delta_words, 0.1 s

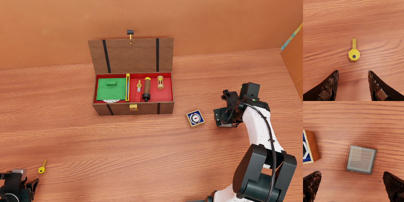R 315 823 316, -3 96 26, 99 -1 16, 88. L -485 843 58, 5 76 65, 100 0 -8, 48. Camera 909, -1 90 43, 100 1 0

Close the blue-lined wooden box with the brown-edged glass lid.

R right 8 down 3 near 9 cw 6 close 1 L right 0 tipaway 0 open 1
